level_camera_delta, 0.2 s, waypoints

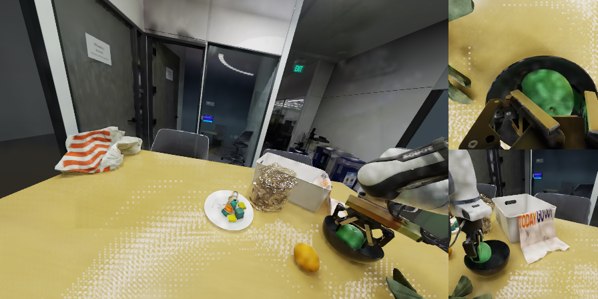R 534 374 332, -1 100 0, -63 0 78, 68. Camera 444, 6 32 94, 99 -17 0

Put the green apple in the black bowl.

R503536500500501499460
